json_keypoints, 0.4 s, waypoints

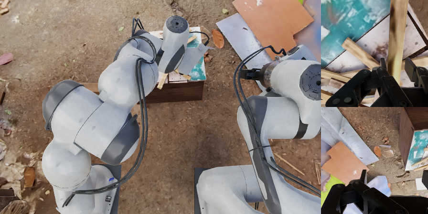R 345 -320 639, 48 -1 -88, 1 100 0, 88. L 494 -48 383, 9 1 -100, -81 59 -7, 36. Camera -37 -22 1402, 32 2 -95, 4 -100 -1
{"right": {"points": [286.8, -319.1, 744.0, 343.9, -373.8, 639.0, 345.4, -266.2, 638.8]}, "left": {"points": [483.4, -48.8, 502.2, 471.4, -31.8, 380.8, 516.7, -64.6, 384.6]}}

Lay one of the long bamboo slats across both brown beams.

{"right": {"points": [286.8, -319.1, 744.0, 344.0, -373.6, 638.9, 345.3, -266.4, 638.8]}, "left": {"points": [485.9, -47.4, 495.7, 475.8, -31.5, 373.9, 521.2, -63.9, 378.8]}}
